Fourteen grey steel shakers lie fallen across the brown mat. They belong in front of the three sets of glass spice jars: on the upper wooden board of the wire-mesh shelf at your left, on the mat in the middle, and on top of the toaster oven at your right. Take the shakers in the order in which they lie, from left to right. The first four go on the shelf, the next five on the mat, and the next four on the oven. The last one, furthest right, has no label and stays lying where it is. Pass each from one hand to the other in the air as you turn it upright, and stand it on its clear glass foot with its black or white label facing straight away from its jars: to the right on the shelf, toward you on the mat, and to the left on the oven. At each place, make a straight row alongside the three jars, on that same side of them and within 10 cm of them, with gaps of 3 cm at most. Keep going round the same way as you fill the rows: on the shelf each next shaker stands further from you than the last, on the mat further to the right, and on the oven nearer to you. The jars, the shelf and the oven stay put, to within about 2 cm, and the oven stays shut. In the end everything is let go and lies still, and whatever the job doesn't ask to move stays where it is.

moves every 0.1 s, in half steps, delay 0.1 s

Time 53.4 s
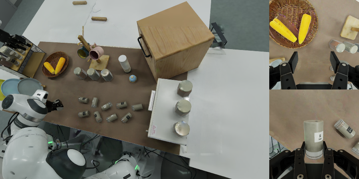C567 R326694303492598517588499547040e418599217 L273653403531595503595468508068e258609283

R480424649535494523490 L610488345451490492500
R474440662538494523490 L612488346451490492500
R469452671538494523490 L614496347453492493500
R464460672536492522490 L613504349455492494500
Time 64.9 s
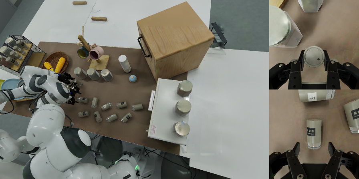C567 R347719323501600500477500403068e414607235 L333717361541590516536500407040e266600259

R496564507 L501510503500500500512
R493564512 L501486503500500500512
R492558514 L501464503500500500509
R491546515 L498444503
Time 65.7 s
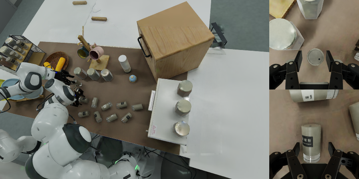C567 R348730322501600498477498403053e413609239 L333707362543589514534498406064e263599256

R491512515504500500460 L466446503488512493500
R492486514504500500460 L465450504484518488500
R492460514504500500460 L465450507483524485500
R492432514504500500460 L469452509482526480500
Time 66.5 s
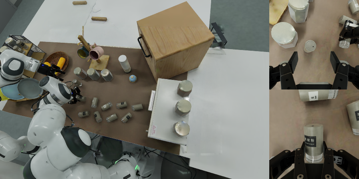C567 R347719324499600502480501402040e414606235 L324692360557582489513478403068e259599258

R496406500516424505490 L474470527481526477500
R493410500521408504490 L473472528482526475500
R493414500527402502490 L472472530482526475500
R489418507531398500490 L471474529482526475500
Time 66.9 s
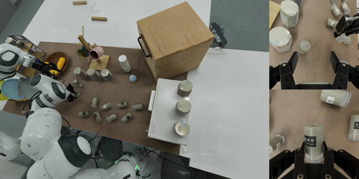C567 R345705325496599509518510402040e417603228 L320685361564572473497467406068e260601266

R484420511533396499490 L468474530482526475500
R479424520535396496490 L468474530482524475500
R473428526537396492490 L468474530481524474500
R464434532539398489490 L468474530481524474500
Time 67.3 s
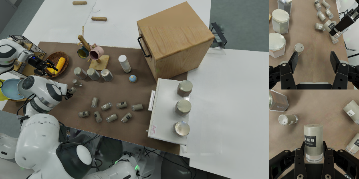C567 R342692328487597522569525432040e420600222 L315677362569557456478459411068e260606278

R459440536542398485490 L468474530481524474500
R454448542545400480490 L469474528483522474500
R451452550548400478490 L470472526483522474500
R447456557551402475490 L472470518483522474500
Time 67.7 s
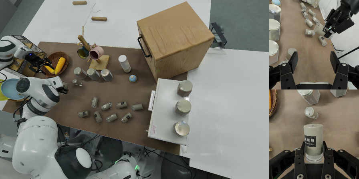C567 R336685332480593532592528474040e421599220 L310672362571544445464455418068e259612288

R442460561553402471490 L476470513483520474500
R437464565551410470490 L487476502486518477500
R432466569548416471490 L498482492486514480500
R432466569538436476490 L515494483492510486500
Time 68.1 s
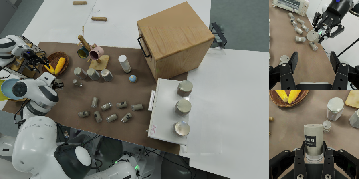C567 R328679338474586545594513531040e420600222 L307665361569528433449454428068e257619296

R434468570529454483490 L526504476495506490500
R449474558518472490490 L539514467496504495500
R463482545512484496490 L548522456
R475488534508492498490 L554526449
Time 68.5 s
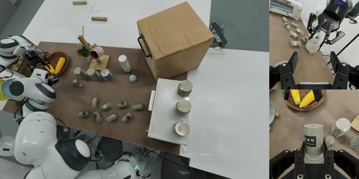C567 R322676343471583548588503548040e418602226 L310664358567523430444455431068e257620296

R483490525505494499490 L556526445
R485490521505496499490 L543522460503492502500
R486490519504496500490 L526518473505492503500
R490494517 L512514484505492503500
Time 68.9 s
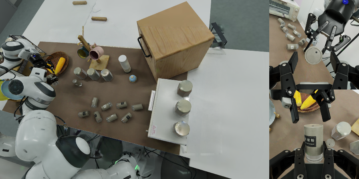C567 R321676345471582549587501550040e417603228 L316666352566521428441454433068e259617294

R494498513 L507514492504492505500
R498500508 L505518496504492505500
L507518497504492505500
L505516496502494504500
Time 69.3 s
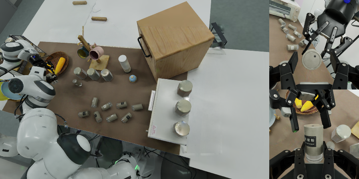C567 R320675347470582549586501551040e417603230 L317666351567521429443455432068e259616292

L503512495
L502508497
L501504498
hold
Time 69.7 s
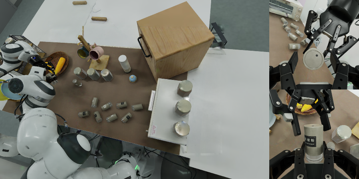C567 R320675347470582549586501551040e417604230 L317668350569523431445454430068e259614290

hold
hold
hold
hold
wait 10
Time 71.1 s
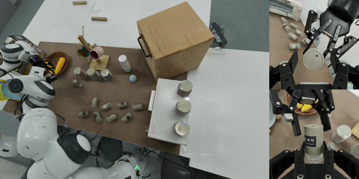C567 R320675347470582549586501551040e417603230 L317668350568523431445455430068e259614290

hold
hold
hold
hold
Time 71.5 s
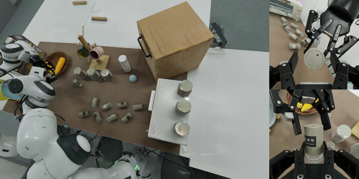C567 R320675346470582549586501551040e417603230 L317668351568523431445455430068e259614290

hold
hold
hold
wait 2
L499498497500500500460
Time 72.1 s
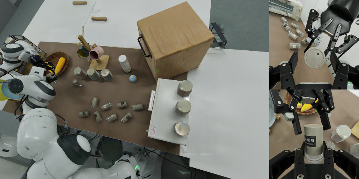C567 R320675347470582549586501551040e417603230 L317668351568523431445455430068e259614290

L499498497500500500460
L499498497500500500460
L499498497500500500460
L501498498500500500460
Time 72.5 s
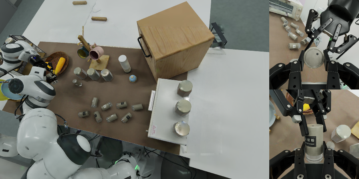C567 R320675347470582549586501551040e417603230 L317668351568523431445455430040e259614290

L501498498500500500460
R497500501500500500528 L501498498500500500460
R497500501500500500528
R506478487500500500528 L490484517
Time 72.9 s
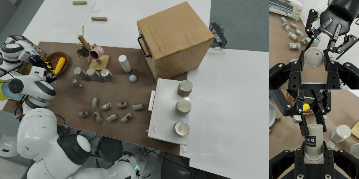C567 R320675347470582550586501551044e417603229 L317668351568523431445455430040e259615291

R514458473500500500523 L479468534
R536456437493510503511 L506480544509500505490
R558466404486516503500 L535498550515498509490
R576494378470540510500 L571526534534498518490
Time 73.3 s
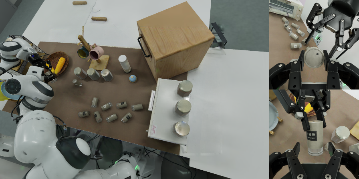C567 R321670344469581550587503549068e418601225 L316665354568526431445457429040e259615291

R587516364458560515500 L595550520549498527490
R591534358449580518500 L608562503559500534490
R589544360445592521500 L608560488565500535490
R583552363445598518500 L595560478568502534490
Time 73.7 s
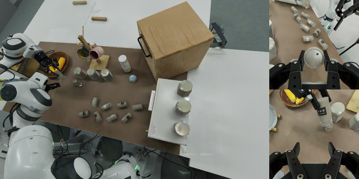C567 R331670328474587542596518522068e424597212 L329673359563549439449467421040e264613288

R579556366446602516500 L583564475566502533490
R576564371448604513500 L566576477566502533490
R573570376452608510500 L556586480565504535490
R567584386455610505500 L537600485554504530490
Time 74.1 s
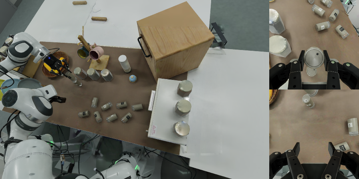C567 R342678310483594528591526468068e428596201 L344684358548578460451486414040e270607276

R562596397457610502500 L521606492544502527490
R551612419457612497500 L505616499527498517490
R542624439459612494500 L494624506515496509490
R527634463466602491500 L490612505508494502490
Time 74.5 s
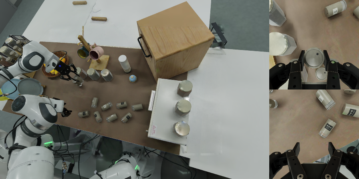C567 R351693295493599513554515417068e428596199 L349701357536590477449498414040e273606271

R512640479468590490500 L490600508
R502630492477562491500 L497578505
R496618502485540493500 L503558502
R495580509494522494500 L507532500
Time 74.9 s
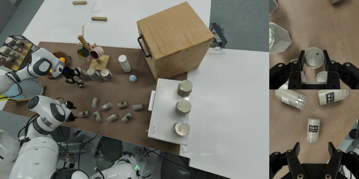C567 R353710291498600502523502403068e425596205 L347714358534591479450499414040e275607274

R496546507498512496500 L507516500
R496518507500506496500 L507504500
R497504505 L507502500
R497500505 L507502500
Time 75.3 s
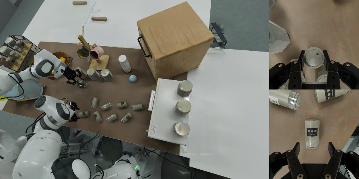C567 R352718291499600499518499402068e423597212 L347717358534591479450499414040e275608275

R499500506 L505502499
R499500506
R499500506
R497502505 L498500496
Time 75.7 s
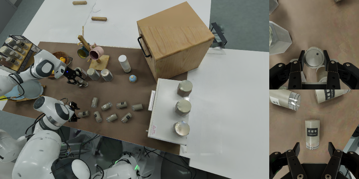C567 R352717292500600501517501401068e423597212 L348717359536591480451500413040e275608275

R498502503 L498500496
R497504501 L496500495
L498500496
L498500496
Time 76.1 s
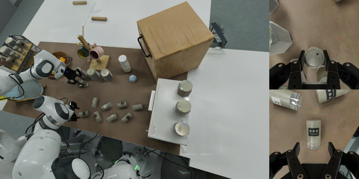C567 R352718293501600501516501401068e423597212 L348717359537591480451501413040e275608274

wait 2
R502498497
R502498497
R502498497
R502498497
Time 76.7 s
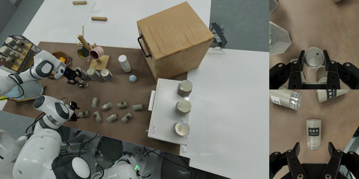C567 R352718293501600500516500401068e422597213 L348717358537591480451501413040e275607274

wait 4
R502520501 L498506499
R501540503 L498512499
R501558503 L498510499499500502514
R498570503 L498510499499500502511
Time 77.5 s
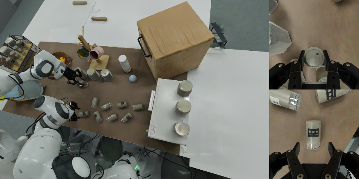C567 R353720292502600499517499401068e422598215 L348717358537591480451501413040e275607274

R496568502 L498488499499500502511
R495562504 L497464501499500502508
R495548504 L498438503
R495536504 L496422502
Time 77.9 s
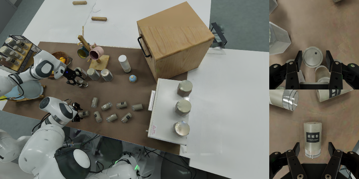C567 R353727292502600499517498401068e421599219 L348716358537591480451501413051e275607274

R498526503504502505460 L491416504495494501516
R498518503504502505460 L486420503490488501516
R500514504504502505460 L482428503483476501516
R501512503502500504460 L479432504477468500500
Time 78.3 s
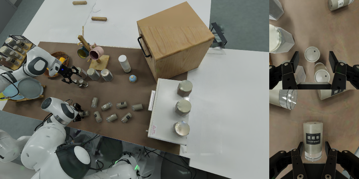C567 R352730292502600499516498401040e420599221 L347704358539590479454499411067e272605270

R501486503502500504460 L479434504471460498500
R501458503502500504460 L481432505467456496500
R501420503504498505460 L481430505465452495500
R502386501504494505490 L482430503463452496500
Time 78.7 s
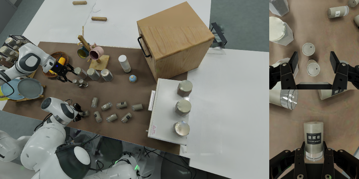C567 R352727293501600500516500401040e421599218 L343696358545586475472487405067e268603269

R502364501509472505490 L482430503460454497500
R502358501512452507490 L482430503460454497500
R501362510520426510490 L481430505459454498500
R501368517524408510490 L479430504459456498500
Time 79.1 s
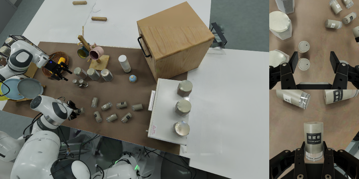C567 R351711295500600506530505405040e424597209 L339689357552580471490472404067e266602268

R498380534529398506490 L479430504456458499500
R494392548533394504490 L479430504456458499500
R488408570537392501490 L478430505453458500500
R481418585539392498490 L478430505452460502500
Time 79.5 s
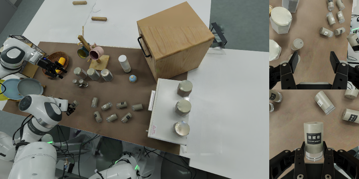C567 R352694301492598519570518431040e428596200 L335680357559573467509453412067e264602267

R479434600542392493490 L479430504452462502500
R476442609545394488490 L479430504452462502500
R474454620548396482490 L483430501451464503500
R471462625550396479490 L482430499451464503500
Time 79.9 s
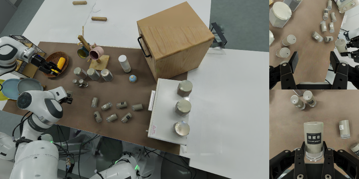C567 R350683314483593532595524481040e429595200 L331672356566565463524435428067e261602267

R469468628552400476490 L494432491456470504500
R468468630553404474490 L502436485458474503500
R470470622545424476490 L521460477467480504500
R472472612535442481490 L534484474475486503500
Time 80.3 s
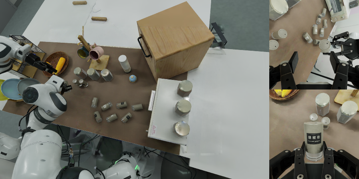C567 R348678331474586545594512531040e427596208 L330664354571558461534422447067e260601266

R477478580523464488490 L548510471485490502500
R480484553516478493490 L561526465490494501500
R484488530509488496490 L565534469495494501500
R489490519507492497490 L564534471496494502500
